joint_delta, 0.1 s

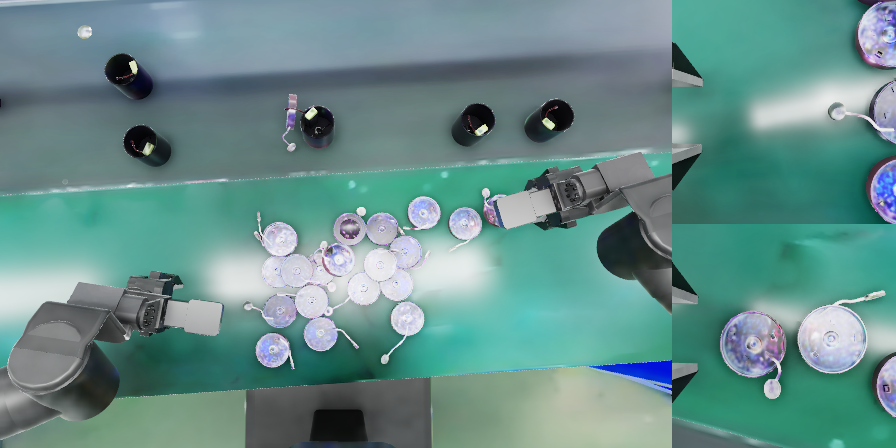R joints -32 -70 51 -112 20 21 76, 380 -349 59, 0 0 -100, 96 27 0, 45. L joints -25 86 -65 -151 -15 58 -59, 216 290 60, 0 0 -100, -99 14 0, 45. Camera 266 4 866, 10 0 -99, 0 -100 0

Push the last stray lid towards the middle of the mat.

R500500500500500500500499 L500500500501499501499499
